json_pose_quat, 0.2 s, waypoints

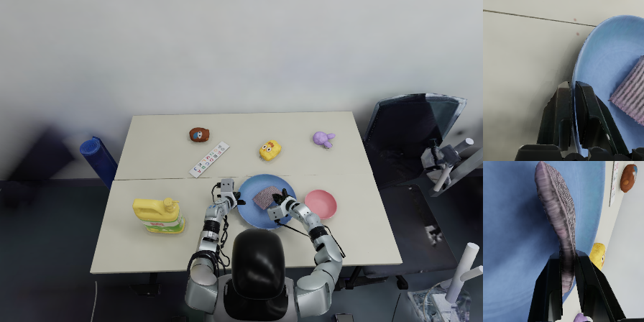R 410 -84 56, 62 49 -61, 50 35 79, 10. L 429 68 31, 69 -35 -64, -12 -92 37, 4. Camera -103 40 1098, 55 2 -84, 5 -100 1
{"right": {"position": [0.410, -0.084, 0.056], "rotation": [0.187, 0.406, 0.800, 0.400], "gripper": 0.010}, "left": {"position": [0.429, 0.068, 0.031], "rotation": [0.200, 0.905, 0.015, 0.375], "gripper": 0.004}}

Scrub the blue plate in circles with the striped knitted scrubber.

{"right": {"position": [0.401, -0.098, 0.057], "rotation": [0.186, 0.412, 0.799, 0.397], "gripper": 0.000}, "left": {"position": [0.429, 0.069, 0.031], "rotation": [0.202, 0.905, 0.013, 0.374], "gripper": 0.000}}
